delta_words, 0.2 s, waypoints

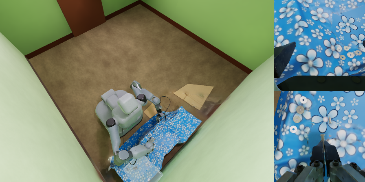R 175 1784 243, 16 94 30, 88 0 -47, 3. L 337 1752 486, 31 59 -75, -91 -4 -41, 101. Camera 1860, 0 88 48, 100 0 0

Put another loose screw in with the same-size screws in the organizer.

R left 23 up 10 near 25 tipaway 0 close 3
